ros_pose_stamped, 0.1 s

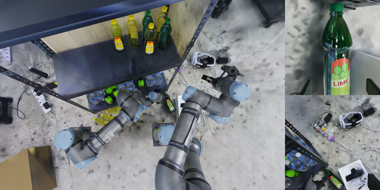R 302 -578 840, 48 -8 -87, -41 -90 -14, 87. L 348 -413 120, 1 -51 -86, 33 -81 49, 87. Camera 3 -151 1677, 26 -1 -97, -4 -100 0
right_pose: {position: {x: 0.3020, y: -0.5778, z: 0.8403}, orientation: {x: -0.941, y: 0.224, z: -0.253, w: 0.017}}
right_gripper: {position: 0.0873}
left_pose: {position: {x: 0.3479, y: -0.4132, z: 0.1196}, orientation: {x: 0.950, y: 0.162, z: -0.041, w: 0.263}}
left_gripper: {position: 0.0870}

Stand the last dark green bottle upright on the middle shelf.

right_pose: {position: {x: 0.3020, y: -0.5778, z: 0.8402}, orientation: {x: -0.941, y: 0.224, z: -0.254, w: 0.016}}
left_pose: {position: {x: 0.3488, y: -0.4353, z: 0.0919}, orientation: {x: 0.954, y: 0.164, z: -0.041, w: 0.247}}
left_gripper: {position: 0.0876}
